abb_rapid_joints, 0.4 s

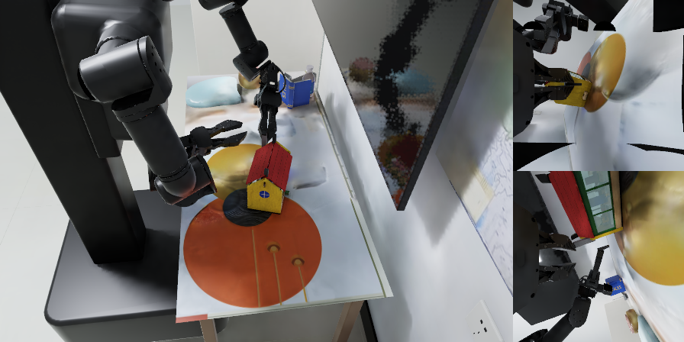R joints -20 -10 113 -72 153 51 78, 238 135 184, 92 39 -7, -35 87 34, 33. L joints -71 52 -134 -70 -114 32 49, 333 188 99, -16 -85 -50, 96 -2 -27, 7. Camera 194 -895 1032, 7 70 -71, 100 -9 0
T_ROB_R: MoveAbsJ [-20.4,-9.9,113.1,-72.1,153.2,51.3,78.2], vmax, fine, tool0;
T_ROB_R: g_MoveTo 33.0;
T_ROB_L: MoveAbsJ [-71.3,51.9,-134.2,-69.9,-114.3,32.4,48.7], vmax, fine, tool0;
T_ROB_L: g_MoveTo 7.4;

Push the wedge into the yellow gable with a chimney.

T_ROB_L: MoveAbsJ [-69.9,45.8,-132.9,-62.0,-122.3,40.4,46.9], vmax, fine, tool0;
T_ROB_L: g_MoveTo 0.0;
